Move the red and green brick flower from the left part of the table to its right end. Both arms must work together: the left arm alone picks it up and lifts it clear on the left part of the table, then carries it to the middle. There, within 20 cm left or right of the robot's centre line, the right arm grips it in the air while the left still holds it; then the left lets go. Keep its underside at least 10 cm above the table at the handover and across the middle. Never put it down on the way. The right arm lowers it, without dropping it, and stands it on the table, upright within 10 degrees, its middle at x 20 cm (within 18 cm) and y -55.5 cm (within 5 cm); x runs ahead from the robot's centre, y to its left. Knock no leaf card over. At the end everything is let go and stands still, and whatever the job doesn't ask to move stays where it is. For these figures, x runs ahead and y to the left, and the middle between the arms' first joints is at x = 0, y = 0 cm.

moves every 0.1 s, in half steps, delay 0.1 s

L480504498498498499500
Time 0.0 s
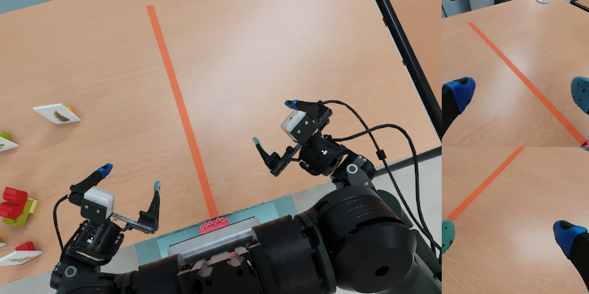C576 R529676305437545563567490574093e579637224 L463668277535531589594495465092e452634181

L458508494497494501500
L419518490490474499500
L396524489480458496500e485480493
L394530488474450496500e494486494
L404528489475450494500
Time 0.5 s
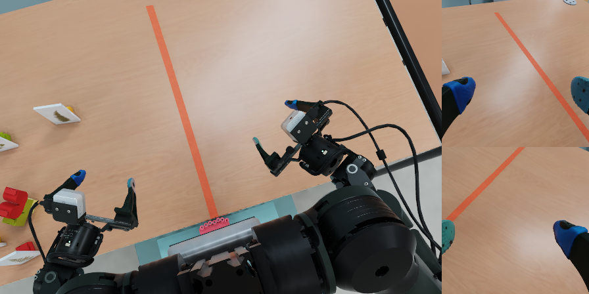C576 R529676305437545563567490574093e579637224 L445671276514539591599487490092e451634181

L408524491475446492500
L407520494477446494500
L410516498479446493500
L411514496479446493500
L413516494477446492500
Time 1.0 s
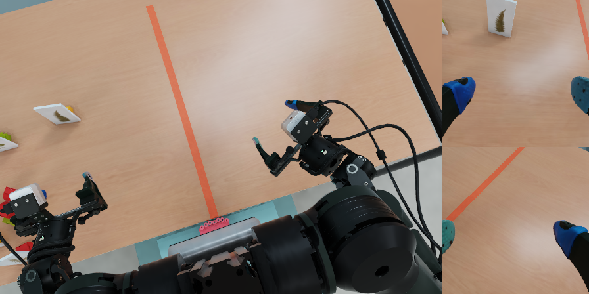C576 R529676305437545563567490574093e579637224 L422678274476559577589482541092e451638185

L414516493477444492500
L417518489477444492500
L423520489477446492500
L429518485477446492500
L432518482477448492500
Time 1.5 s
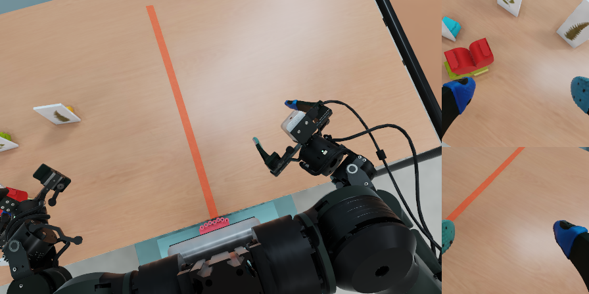C576 R529676305437545563567490574093e579637224 L402683271451576544556489582092e446646197

L435518474479450493500e501536572
L439518469479452493500e522546579
L459518470490466491500
L469510473497484495500
L480506477496492499500
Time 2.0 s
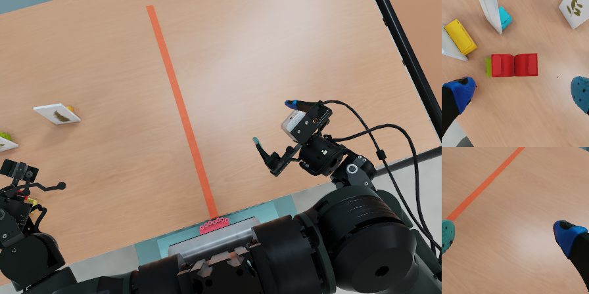C576 R529676305437545563567490574093e579637224 L390687265447583517528498596092e446652211

L490502486e511506506
L494500492e513508506
L499502496
L496500494
L496500494
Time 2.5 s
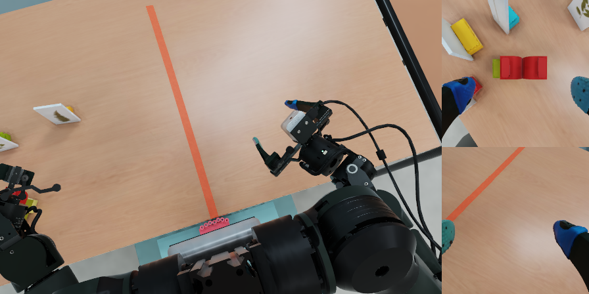C576 R529676305437545563567490574093e579637224 L390687264447583516527499596092e447653211

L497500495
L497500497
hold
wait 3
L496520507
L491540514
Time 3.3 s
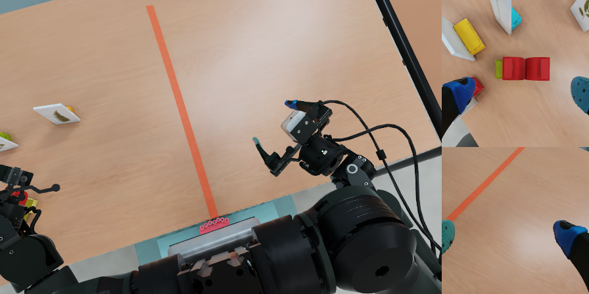C576 R529676305437545563567490574093e579637224 L388688263446583514525500597092e448654213

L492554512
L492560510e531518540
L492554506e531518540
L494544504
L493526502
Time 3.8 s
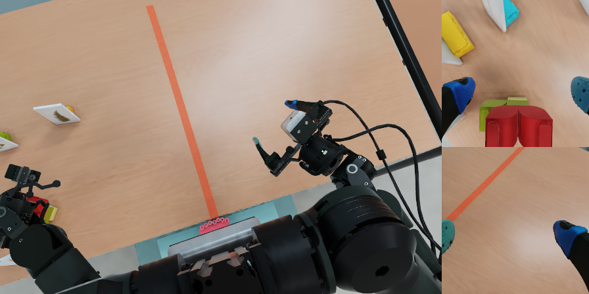C576 R529676305437545563567490574093e579637224 L386701266447583515526500597092e452656219

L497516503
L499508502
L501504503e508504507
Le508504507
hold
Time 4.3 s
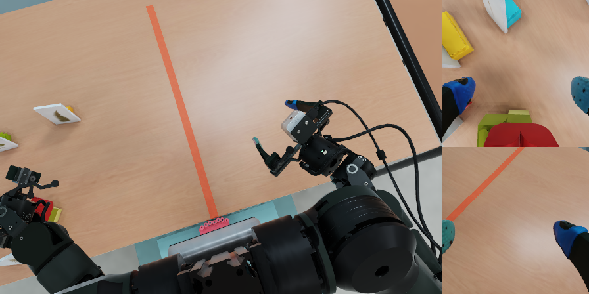C576 R529676305437545563567490574093e579637224 L386703266447583514526500597092e452657221

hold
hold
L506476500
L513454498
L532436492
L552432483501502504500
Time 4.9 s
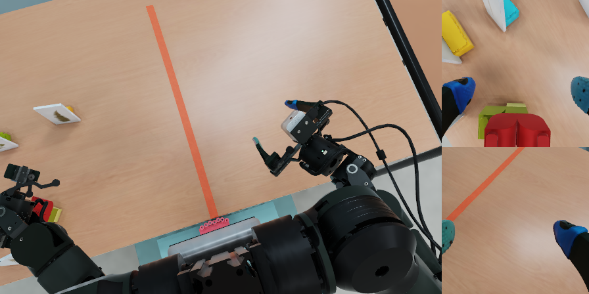C576 R529676305437545563567490574093e579637224 L388696265447584514525499597092e455657219

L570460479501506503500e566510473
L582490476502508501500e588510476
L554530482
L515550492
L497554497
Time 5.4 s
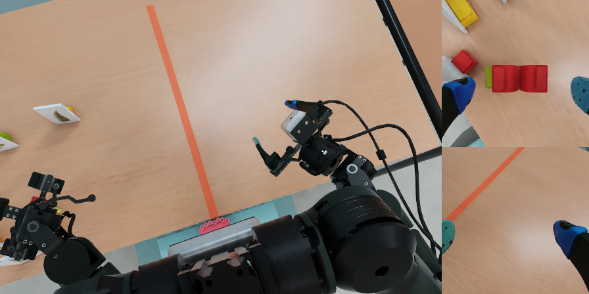C576 R529676305437545563567490574093e579637224 L401695261446582517529499596092e466658214

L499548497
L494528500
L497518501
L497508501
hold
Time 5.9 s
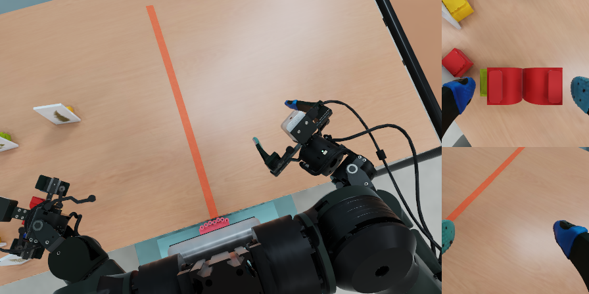C576 R529676305437545563567490574093e579637224 L401703261447583516528500596092e467659215

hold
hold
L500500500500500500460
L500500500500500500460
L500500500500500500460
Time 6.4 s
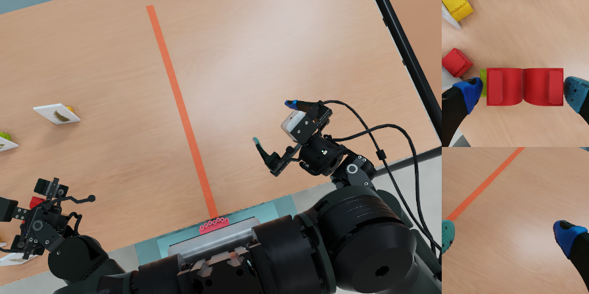C576 R529676305437545563567490574093e579637224 L401703261447583516528500596063e467659215

L500500500500500500460
L500500500500500500460
L500500500500500500460
L502486501
L504470501
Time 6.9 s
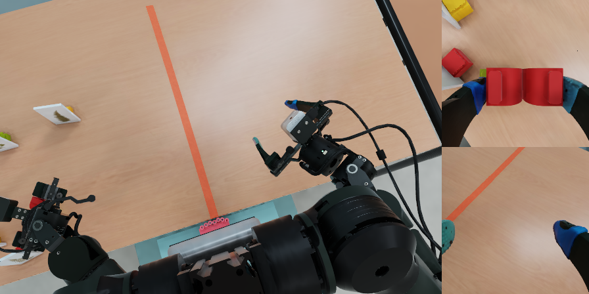C576 R529676305437545563567490574093e579637224 L401703261447584516528499596063e467659215

L514432509
L525404515
L538394532504520506490
L552400540508538507490
L554426535510552508490
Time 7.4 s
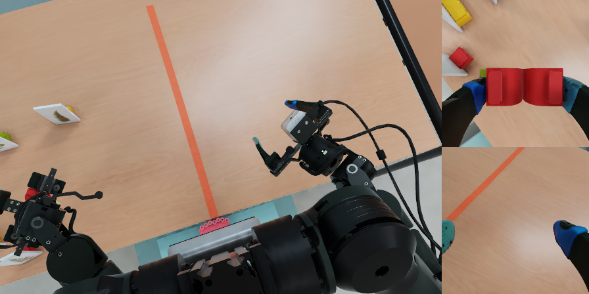C576 R529676305437545563567490574093e579637224 L409682266449583523539498592063e466658211

Re511494506 L547446530513560511490
Re511492506 L543462523513560513490
L539466521514558515490
L542470520515558518490
L545474523515558518490e487470443
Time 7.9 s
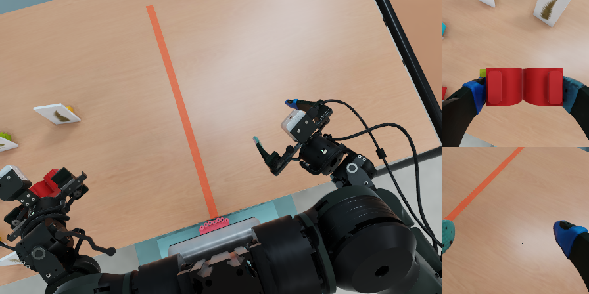C576 R529676305438545564567489574093e580637226 L422672274464572559582494557063e465654200

R486492504500498500500 L549478523513558519490e482470452
R475484511503496499500 L553480526511558523490
R455472521514482496500 L558484528511556523490
R442464527523468493500 L562486529511558523490
R446468524527462488500 L562490529511558525490
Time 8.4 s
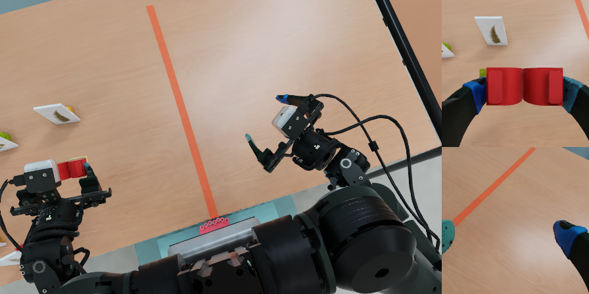C576 R521672308431542559558483580093e581638231 L435666281488558580599508509063e460648192

R453474520529462489500 L560494528510556528490
R458480518527462488500 L564498530507554530490
R460484518527462488500e519492576 L566498530509554530490
R460484518529460489500e520486580 L567496533511554531490e429482517
R463490515527460488500 L567500533508552532490e420480526
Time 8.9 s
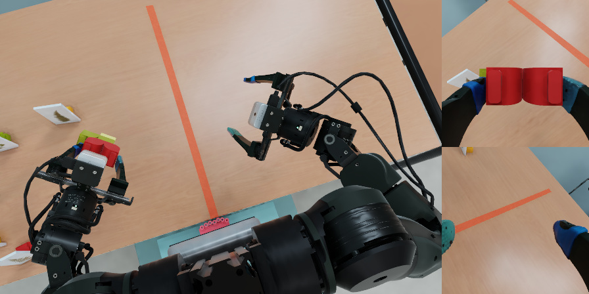C576 R509667311417538541524458587093e583640247 L451665289514551585586536464063e451646194

R466492514527462488500 L570502532506552538490
R468494515527464488500 L570500532508550539490
R470496515527462488500e498482571 L575500535508550539490
R470498513527462488500e495478572 L578502537508548540490e453502579
R474502515527466488500 L587504542508538534490e470512589
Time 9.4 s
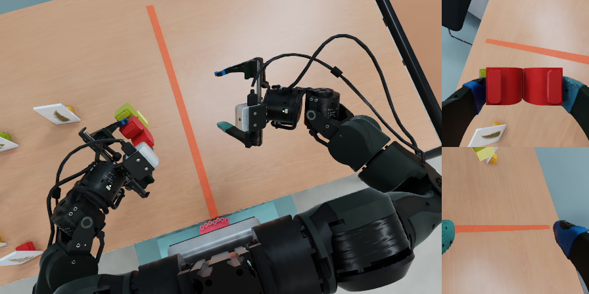C576 R500666313410539519489438577093e582638262 L470665298533553578545564437063e440647206

R471502511524468491500 L591510543506530532490
R472504510516478495500 L576506532503518516490
R476506509509488497500e487492534 L550502521501508504490
R488506504505496497500e495490522 L518504510e492496525
R499500504 L506502502e483490513
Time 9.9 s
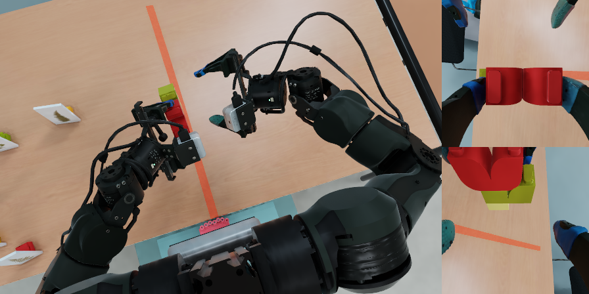C576 R494667314409541507474429566093e578637271 L485667305536556575527570434063e439651220

R503500505
R501500504
R501498504
R501498504
hold
hold
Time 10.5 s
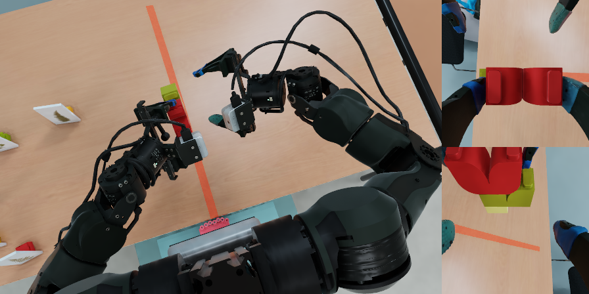C576 R494667314409542508474429565093e577638273 L484667305536556575526570434063e438650222

hold
R485508501
R467518504498500499500
R453524503496500499500
R452526505
R457522503e470508522
R463520503e475502523
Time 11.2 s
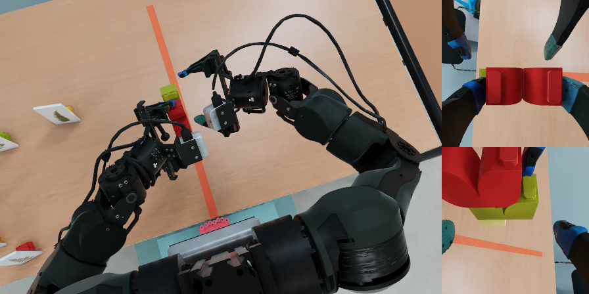C576 R484672315410542508474430567093e571641275 L484667305536556575526570434063e438650222

R470516503
R472512501
R483508501
R489506501
R496504501501500498460
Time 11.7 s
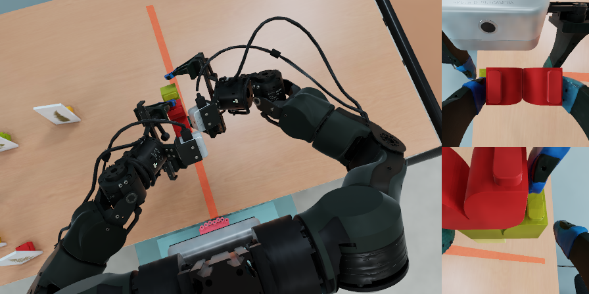C576 R479674316410542508474431567093e567642278 L484667305536556575526570434063e438650222

R496502501501500498460e499494508
R498500499500500500460e502494507
R498500499500498500460
R498500499500498500460
R500500500500500500460
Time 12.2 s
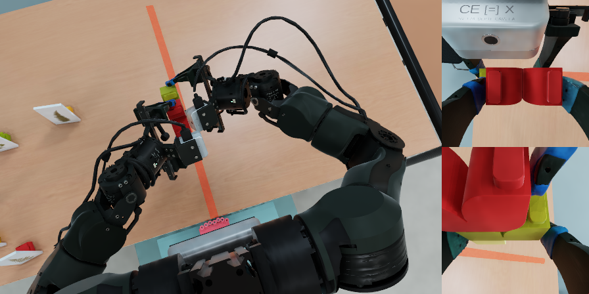C576 R479675316410543508473431567064e566641279 L484667305535556575527571434063e438650222

hold
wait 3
L500500500500500500530
L500500500500500500530
L500500500500500500524
L500500500500500500506
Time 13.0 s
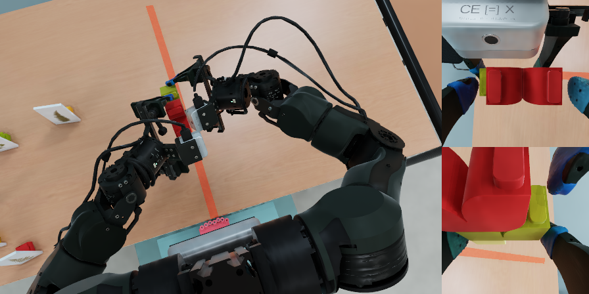C576 R479675316410543508473431567064e567641279 L484667305535556575527571434091e437649222

hold
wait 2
R519498506 L491498495
R539498515 L482498492
R584498526499504502490 L464496482
R613496533497506503490 L451494475e445448469
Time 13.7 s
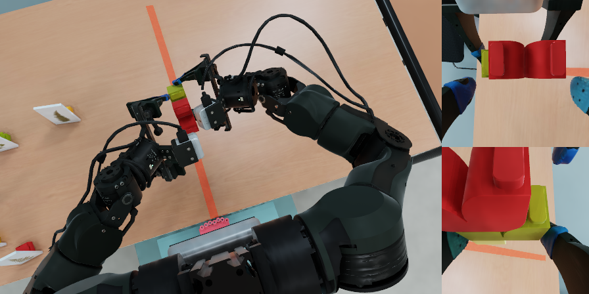C576 R486674317409542507473430567064e571638277 L480667303535557574526571434091e434646219

R634500534487518508490 L445496475e442440470
R632498527477528518490 L451496477
R629508518470538520490 L468498483
R624508514467546523490 L478498489
R616510507467550525490 L491498495
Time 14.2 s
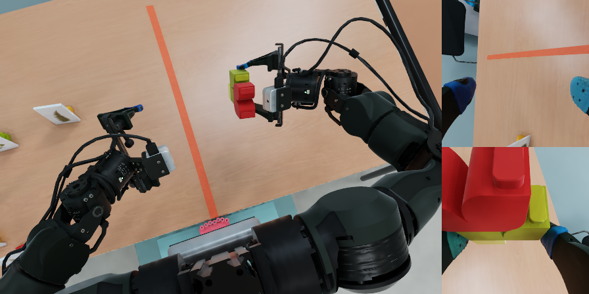C576 R518674324408530524504445583064e584630270 L470666298535557575526571434091e426637213

R613512504467552523490
R611514497470550520490
R611514495471552518490
R609516494470554515490 Le492490504
R606516491470554513490 Le492490504
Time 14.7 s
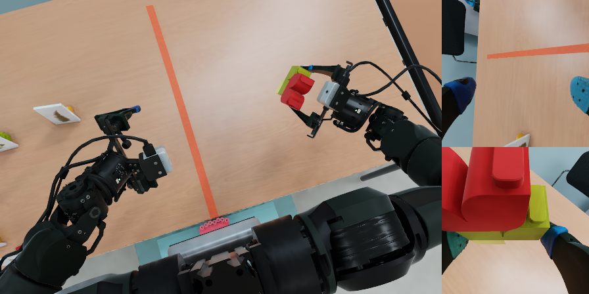C576 R547676325424525560554474580064e592622261 L469666298534557575527571434091e425636213

R604518486473554512490
R602520483473554510490
R599522482474554508490
R596520483475554506490
R592522482473556504490
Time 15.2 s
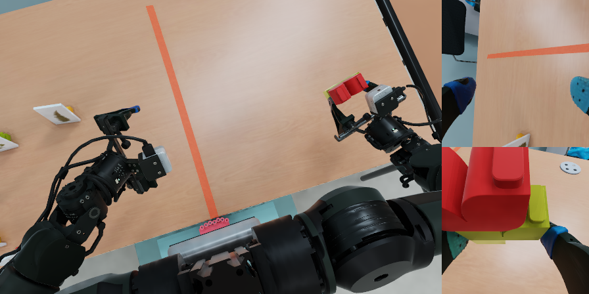C576 R574681323460536584590497544064e595614256 L469666298535557575526571434091e424635213

R588522483474556502490e505476491
R582526481477556501490e505496466
R585524480481558500490
R583528477485562501490
R583524483491566501490
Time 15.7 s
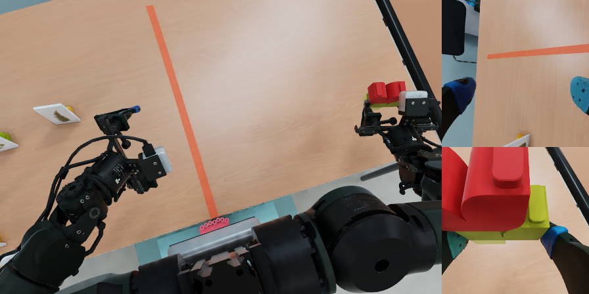C576 R598688318507554584600500492064e595615250 L469666298535557575526571434091e424635213

R577528485497566503490
R573526490502564501490
R581544485502562501490
R584560482504558501490
R564564483502536501490e453578510
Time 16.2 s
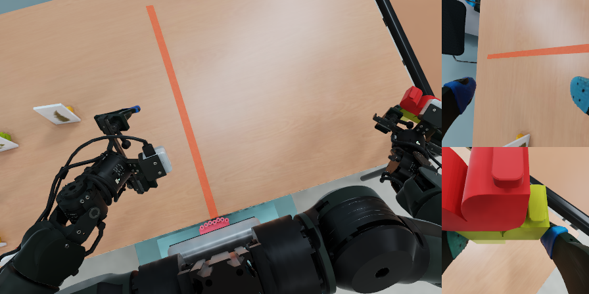C576 R619698313550554568580500440064e589630241 L469666298535557575526571434091e424634213

R539564485499514502490e454564512
R522544490501506503490
R513524498
R503510503 Le494492504
Le494492504
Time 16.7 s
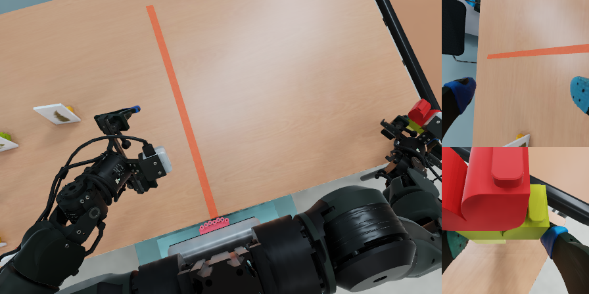C576 R624708311554555564576501435064e582641243 L469666298535557575527570434091e424634213

hold
hold
hold
hold
hold
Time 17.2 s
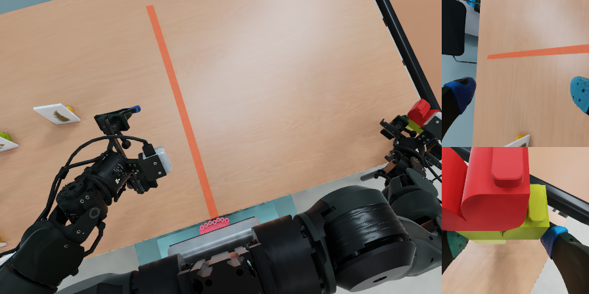C576 R624708311554555564576501435064e581642245 L469666298535557575526571434091e424634214

hold
R502518501
R504536501
R504542499
R506534500
R504520499
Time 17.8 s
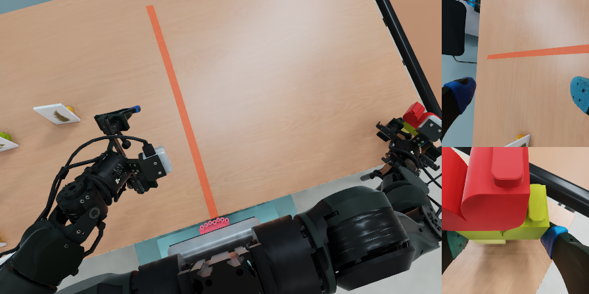C576 R624715311553555565577501436064e578645249 L469666298535557575526571434091e424634214

R503512497
R503504499e489508503
R501504498e492508499
R501504496
R501504496
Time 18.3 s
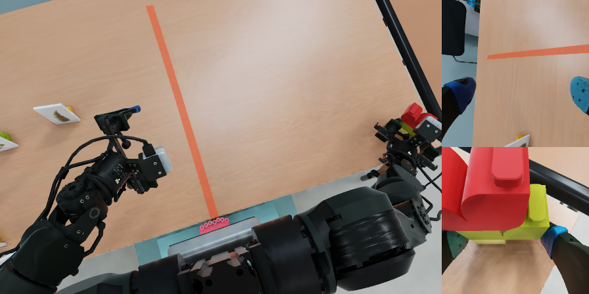C576 R624716311554554565577500436064e575647252 L469666298535557575526571434091e424634214

R499504496
R499504496
R499504496
R499504497
hold
R499502497
R499502497
hold
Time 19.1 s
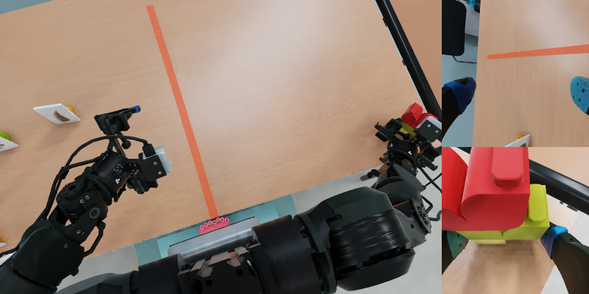C576 R624716311554554565577501436064e575647252 L469666298535557575526571434091e424634214

hold
R498502499498500499530
R498502499498500499530
R500498500500500500524
R507492504503500499506
